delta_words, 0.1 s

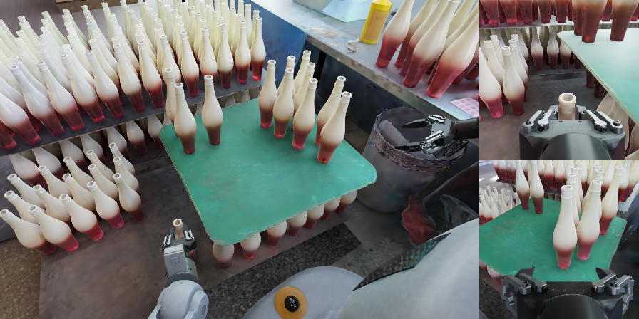R 451 498 546, -69 58 44, 54 0 84, 102. L -190 737 398, -24 44 87, 96 0 27, 28. Camera 705, 0 74 68, 100 0 0

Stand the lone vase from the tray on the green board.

L right 1 up 24 near 3 tipaway 0 close 28
